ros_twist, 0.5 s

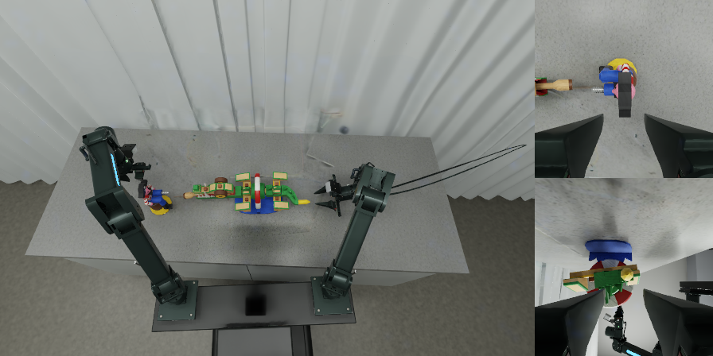R 342 -257 112, 3 91 -42, -100 2 -2, 44. L 383 431 250, 0 0 -100, 0 100 0, 47. Camera -93 -45 1137, 46 -1 -89, -3 -100 -1

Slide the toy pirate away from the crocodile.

right_twist: {linear: {x: 0.001, y: -0.024, z: 0.010}, angular: {x: 0.00, y: 0.00, z: 0.00}}
right_gripper: {position: 0.044}
left_twist: {linear: {x: 0.001, y: 0.000, z: 0.026}, angular: {x: 0.00, y: 0.00, z: 0.00}}
left_gripper: {position: 0.048}
